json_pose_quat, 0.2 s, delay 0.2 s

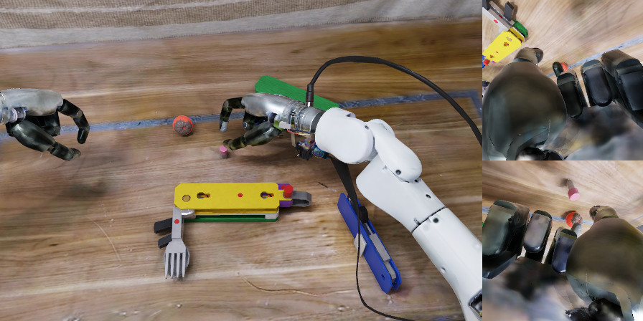R 646 -22 77, 2 70 -72, -100 0 -2, 22, tips -9 -143 243, -8 -172 243, 5 -144 145, 30 -140 147, 46 -147 132. L 588 229 172, -23 -37 -90, 97 -15 -18, 22, tips -45 148 232, -43 180 231, -22 150 141, 1 149 140, 15 160 128. Camera 29 42 881, 57 -9 -82, -15 -99 0
{"right": {"position": [0.646, -0.022, 0.077], "rotation": [0.273, -0.659, 0.652, 0.258], "gripper": 0.022, "thumb": [-0.009, -0.143, 0.243], "index": [-0.008, -0.172, 0.243], "middle": [0.005, -0.144, 0.145], "ring": [0.030, -0.140, 0.147], "little": [0.046, -0.147, 0.132]}, "left": {"position": [0.588, 0.229, 0.172], "rotation": [0.065, 0.728, 0.648, -0.213], "gripper": 0.022, "thumb": [-0.045, 0.148, 0.232], "index": [-0.043, 0.180, 0.231], "middle": [-0.022, 0.150, 0.141], "ring": [0.001, 0.149, 0.140], "little": [0.015, 0.160, 0.128]}}

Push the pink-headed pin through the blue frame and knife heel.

{"right": {"position": [0.648, -0.016, 0.074], "rotation": [0.276, -0.648, 0.657, 0.267], "gripper": 0.025}, "left": {"position": [0.573, 0.259, 0.158], "rotation": [0.079, 0.780, 0.617, -0.070], "gripper": 0.024, "thumb": [-0.045, 0.149, 0.232]}}
